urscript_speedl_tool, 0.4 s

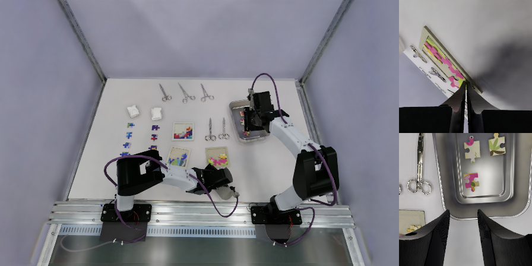R 224 831 537, -10 81 58, 99 4 12, 36. L 55 928 380, 34 74 58, -58 65 -49, 0. Camera 942, 0 86 52, 100 0 0

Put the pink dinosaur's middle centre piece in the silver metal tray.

speedl(in_tool([-0.111, -0.191, -0.051, 0.12, -0.63, 0.15]), a=5) # right
rq_move(143) # right
speedl(in_tool([0.000, 0.000, 0.000, 0.00, 0.00, 0.00]), a=5) # left
rq_move(255) # left
